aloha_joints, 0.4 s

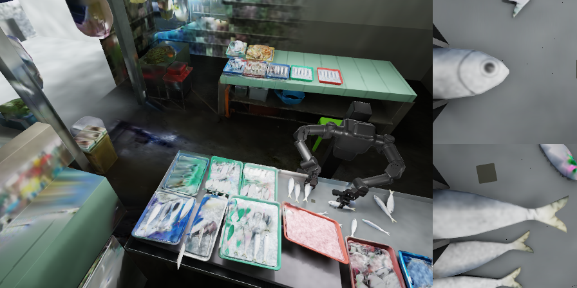R joints 77 -120 -56 -108 -149 28 -54, 415 -261 102, 15 -2 -99, -8 -100 0, 54. L joints 87 167 60 -83 71 49 -18, 447 14 26, 2 -15 -99, -99 -10 -1, 56. Camera 1717 -632 1717, -66 -26 -71, -37 93 0
[1.517, 2.916, 1.043, -1.457, 1.232, 0.847, -0.322, 0.53, 1.337, -2.097, -0.983, -1.888, -2.602, 0.488, -0.945, 0.50]

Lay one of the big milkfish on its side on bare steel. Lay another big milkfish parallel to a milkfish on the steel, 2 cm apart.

[1.577, 2.912, 1.092, -1.431, 1.169, 0.879, -0.336, 0.66, 1.337, -2.097, -0.983, -1.888, -2.602, 0.488, -0.945, 0.46]
